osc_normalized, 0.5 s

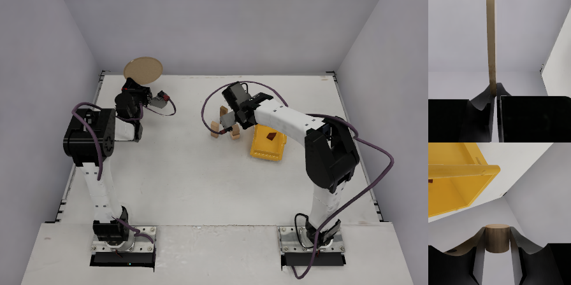R 434 -172 157, 59 -32 -74, 79 42 45, 30. L 562 340 159, 100 -1 -2, -2 0 -100, 5. Camera -115 15 870, 49 0 -87, 0 -100 0

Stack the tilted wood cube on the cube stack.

[-0.125, 0.433, -0.220, -0.448, 0.188, 0.627, 0.61, 0.000, 0.000, 0.000, 0.000, 0.000, 0.000, 1.00]
